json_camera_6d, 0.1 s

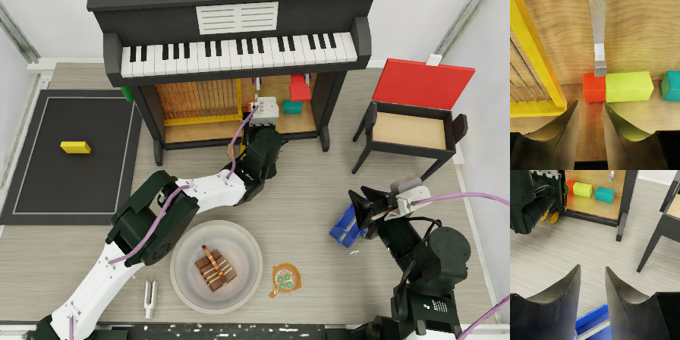R 203 45 697, -40 -78 48, 92 -36 18, 27. L -4 -139 923, -11 -86 50, 99 -6 12, 26. Camera 826, 2 -43 -90
{"right": {"position": [0.203, 0.045, 0.697], "rotation": [-0.031, -0.517, -0.856, 0.915, -0.358, 0.183], "gripper": 0.027}, "left": {"position": [-0.004, -0.139, 0.923], "rotation": [0.077, -0.511, -0.856, 0.991, -0.059, 0.124], "gripper": 0.026}}

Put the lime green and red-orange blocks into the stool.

{"right": {"position": [0.182, 0.027, 0.719], "rotation": [-0.019, -0.511, -0.860, 0.928, -0.329, 0.176], "gripper": 0.069}, "left": {"position": [-0.007, -0.119, 0.871], "rotation": [0.021, -0.482, -0.876, 0.996, -0.070, 0.063], "gripper": 0.026}}
